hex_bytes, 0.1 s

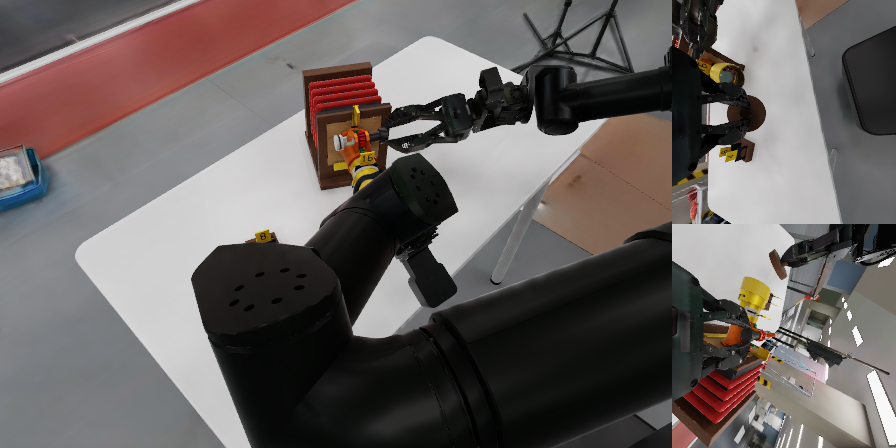R 101 626 744, -97 15 -17, -21 -39 90, 28. L 41 666 492, -17 89 43, -83 10 -55, 20. Camera 789, 0 77 63, 100 0 0

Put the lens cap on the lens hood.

800800800800800800FFF7DF7BF817825735853FFF
